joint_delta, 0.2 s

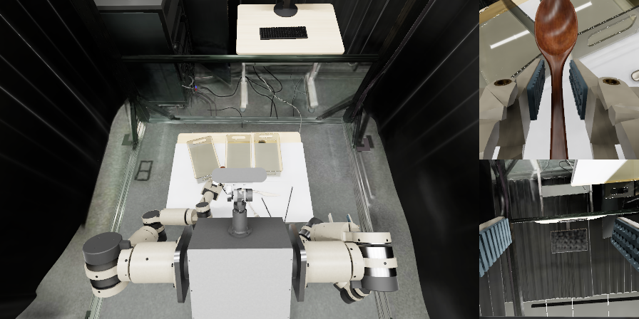R joints -31 114 49 117 -103 132 80, 230 -451 190, 96 -1 -28, 3 100 8, 76. L joints -3 98 -8 -96 -3 98 -59, 432 118 134, 69 -10 -72, -36 -91 -21, 21. Camera -92 -6 1303, 48 1 -87, 0 -100 -1

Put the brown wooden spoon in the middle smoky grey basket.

L401479533547403381609479
